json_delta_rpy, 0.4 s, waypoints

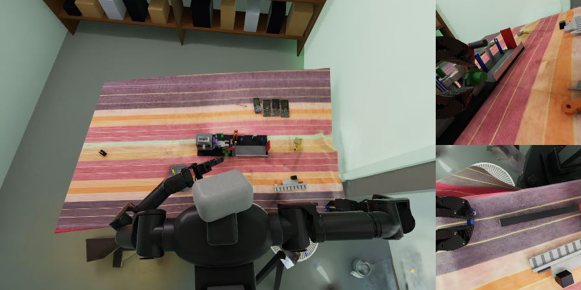R 52 -609 31, 7 27 -96, 97 -25 0, 9. L 351 -12 96, 45 -68 -57, 5 66 -75, 36. Camera 66 0 1286, 30 0 -96, -5 -100 -2

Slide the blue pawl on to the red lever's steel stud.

{"right": {"position": {"x": 0.5, "y": -2.1, "z": 67.7}, "rotation": {"roll": -0.2, "pitch": -0.1, "yaw": 0.0}, "grip": 0.00}, "left": {"position": {"x": 0.1, "y": 0.0, "z": -0.3}, "grip": 0.40}}
